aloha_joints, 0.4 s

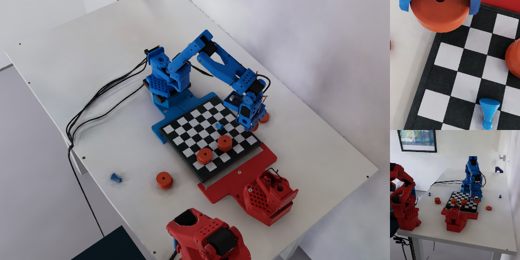R joints -17 33 -10 68 89, 230 81 71, -1 0 -100, 22 -98 0, 32. Camera 630 -405 931, -45 35 -82, 60 80 1
[-0.305, 0.575, -0.171, 1.185, 1.554, 0.38]

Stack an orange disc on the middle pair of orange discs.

[-0.105, 0.418, -0.011, 1.182, 1.604, 0.25]
